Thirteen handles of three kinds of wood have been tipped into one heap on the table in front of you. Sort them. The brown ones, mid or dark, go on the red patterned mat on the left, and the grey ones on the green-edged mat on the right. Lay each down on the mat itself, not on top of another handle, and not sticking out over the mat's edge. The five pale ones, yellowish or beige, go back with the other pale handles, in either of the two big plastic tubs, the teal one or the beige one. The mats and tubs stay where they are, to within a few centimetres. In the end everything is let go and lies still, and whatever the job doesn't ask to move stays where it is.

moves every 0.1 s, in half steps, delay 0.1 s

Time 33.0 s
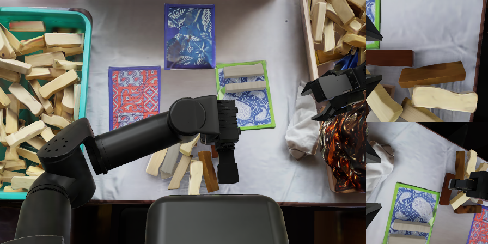C579 R576747307459590485467500594055e628679237 L523779292500600500400500493048e445704263

L500508500
hold
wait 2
L502516502
L504534502498498498500
L500542500
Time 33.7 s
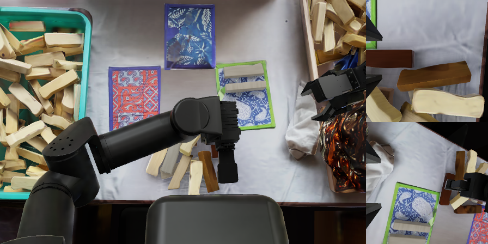C579 R576747307459590485467500594055e628679237 L523783293501600499400501493048e448704264

L500540498
L500536494
L500532494
L498520494500500500460
L500510494500500500460
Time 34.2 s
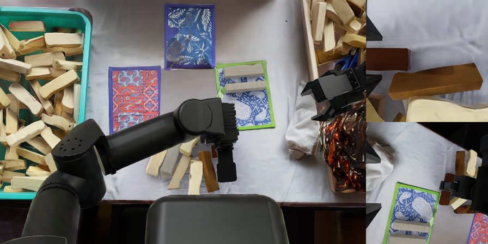C579 R576747307459590485467500594055e628679237 L523790293501600500400501493035e450705263

L500504496498500500464
L500502496498500500468
L500502496500500500468
L500502496500500500468
L500492496
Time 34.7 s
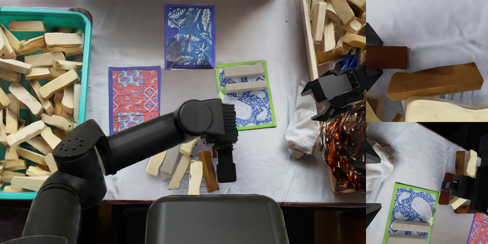C579 R576747307459590485467500594055e628679237 L523790293501600499400501493033e450705263

L500482498
L500460500
L500442504
L500424506e473484518
L500414508e473480522
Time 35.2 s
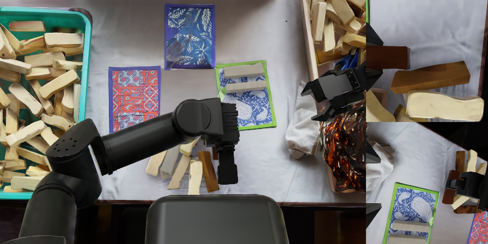C579 R576747307459590485467500594055e628679237 L523780291500600498400500493033e447704264

L499418512
L500430508
L500448508
L500462508
L498480506e493484516
